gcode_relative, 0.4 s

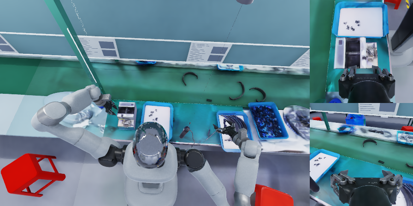R 296 -472 283, 76 30 -58, 35 -93 -2, 102. L 361 297 219, 1 -33 -94, -100 0 -1, 49. Camera -150 -18 1402, 46 1 -89, 5 -100 1

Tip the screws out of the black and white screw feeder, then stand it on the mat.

T2 G91 G1 X0.8 Y-0.9 Z0.2 A-0.1 B0.0 C0.0 S50.5
